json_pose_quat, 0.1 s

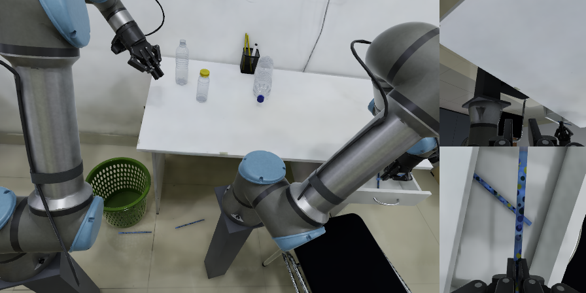R -7 -898 723, 0 0 -100, -100 4 0, 6. L 448 -97 918, -58 -49 -65, 64 -77 0, 18. Camera -332 0 1478, 58 -29 -76, -28 -95 15
{"right": {"position": [-0.007, -0.898, 0.723], "rotation": [0.000, 0.693, -0.721, 0.000], "gripper": 0.006}, "left": {"position": [0.448, -0.097, 0.918], "rotation": [0.145, 0.852, 0.310, -0.395], "gripper": 0.018}}

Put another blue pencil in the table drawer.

{"right": {"position": [-0.007, -0.898, 0.707], "rotation": [-0.001, 0.696, -0.719, -0.001], "gripper": 0.000}}
